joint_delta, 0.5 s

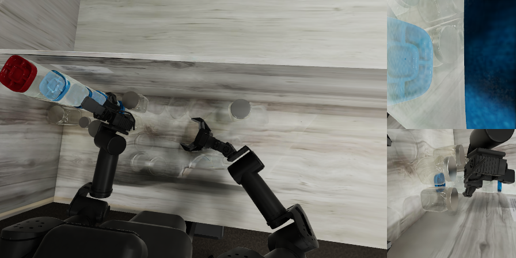R joints 2 -41 41 -101 -21 -5 29, 337 -26 138, 33 90 -27, 94 -34 0, 106. L joints 5 9 -7 -103 38 14 76, 430 375 132, 41 75 -52, 88 -48 0, 92. Camera 296 -165 949, 6 12 -99, 9 -99 -12

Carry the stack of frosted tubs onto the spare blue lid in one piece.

R500500500500500500500501 L488523472533515458513458
